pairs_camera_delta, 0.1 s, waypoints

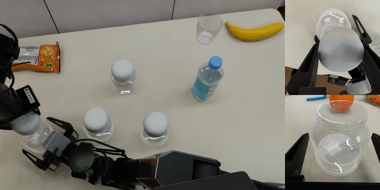R -266 106 640, -88 -40 26, 48 -79 39, 95. L -270 54 563, -5 37 93, 84 -49 24, 61. Camera 664, 0 -45 -89

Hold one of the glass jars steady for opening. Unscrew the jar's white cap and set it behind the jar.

R: position x=+0 y=-27 z=-54 rotation rx=+1.1 ry=+3.9 rz=+3.2 grip=+2 | L: position x=-20 y=-49 z=+36 rotation rx=+4.0 ry=-0.3 rz=-0.3 grip=-16
